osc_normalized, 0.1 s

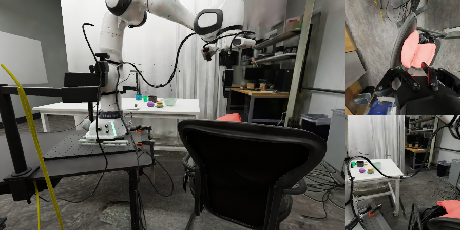R 498 -340 255, -1 -1 -100, 43 90 -1, 66. Camera 159 -926 330, 19 95 -24, 98 -20 0

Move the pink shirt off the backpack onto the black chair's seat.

[0.009, -0.016, -0.002, -0.001, 0.003, -0.014, -0.49]
